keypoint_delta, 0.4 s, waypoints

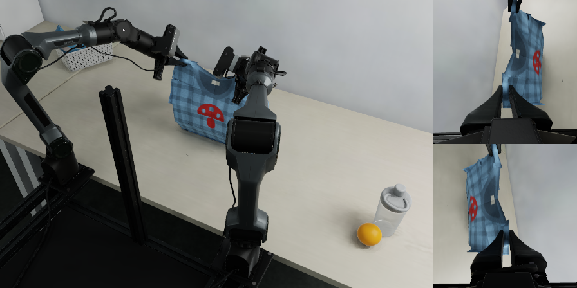R 77 666 1003, -11 64 76, 47 -64 61, 12. L -102 669 1099, 73 61 31, -23 64 -73, 12. Camera 955, 0 67 74, 100 0 0

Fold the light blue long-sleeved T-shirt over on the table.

R490538479496501495485518483 L488534480499502492495520477
